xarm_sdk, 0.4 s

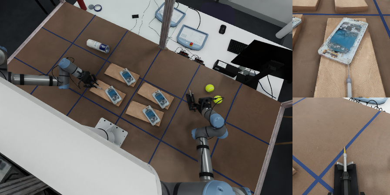R 592 -506 113, 48 35 -80, 59 -81 0, 45. L 341 310 45, 1 -64 -77, -100 -1 0, 28. Camera 143 -292 1247, 25 13 -96, 48 -88 0
right.set_servo_cartesian([592.4, -506.4, 112.9, -179.9, -36.7, 35.9])
right.set_gripper_position(439)
left.set_servo_cartesian([341.3, 309.5, 44.7, -179.7, -39.8, -89.7])
left.set_gripper_position(268)

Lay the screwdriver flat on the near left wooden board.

right.set_servo_cartesian([592.4, -506.4, 113.0, -179.8, -36.9, 36.0])
right.set_gripper_position(445)
left.set_servo_cartesian([340.9, 306.3, 38.4, -179.8, -39.9, -89.7])
left.set_gripper_position(271)
